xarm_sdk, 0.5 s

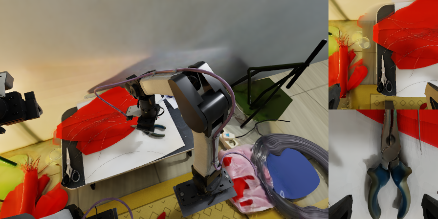R 289 -94 51, -2 0 -100, 86 -51 -2, 73. L 275 258 301, 48 -1 -88, 2 -100 2, 90. Camera -110 -15 693, 57 -20 -80, -33 -94 1
right.set_servo_cartesian([289.0, -94.4, 51.4, -178.9, 0.9, 59.6])
right.set_gripper_position(688)
left.set_servo_cartesian([275.4, 257.9, 301.4, 178.7, -28.4, 1.9])
left.set_gripper_position(850)

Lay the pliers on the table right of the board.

right.set_servo_cartesian([293.4, -94.9, 23.0, -179.6, 0.4, 60.1])
right.set_gripper_position(694)
left.set_servo_cartesian([275.4, 257.9, 301.4, 178.7, -28.3, 1.9])
